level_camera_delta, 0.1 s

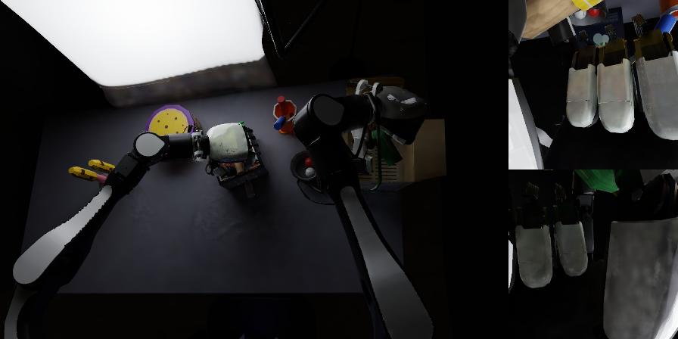R 135 660 206, -12 98 17, -90 -3 -43, 27, tips 40 97 68, 43 44 73, 22 73 5, 37 71 -9, 48 71 -25. L -191 764 178, 27 67 -70, 92 3 38, 17, tips 44 -92 69, 44 -48 71, 22 -72 11, 34 -72 -3, 47 -70 -18. Camera 867, -19 96 22, 98 20 0

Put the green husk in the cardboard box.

R505505499499500496473t500500500r500500500 L500500500500500500483t500500500i500501500l500500500
